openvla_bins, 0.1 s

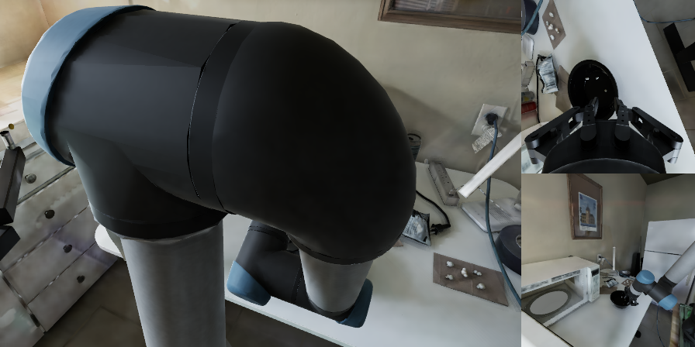R 125 205 787, 38 55 75, -65 73 -20, 34. Camera 728, 1 -80 -60

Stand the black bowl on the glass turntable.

128 128 128 128 128 128 103
